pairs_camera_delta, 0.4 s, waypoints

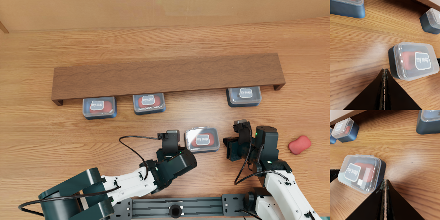R 223 113 880, -44 -22 87, 90 -14 41, 0. L 48 137 874, 28 -31 91, 94 -8 -32, 0. Camera 903, -1 -35 -94

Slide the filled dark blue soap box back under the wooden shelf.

R: position x=-34 y=+17 z=-5 rotation rx=-0.9 ry=-3.9 rz=-0.4 | L: position x=+47 y=-2 z=-7 rotation rx=-0.3 ry=+6.1 rz=+3.3
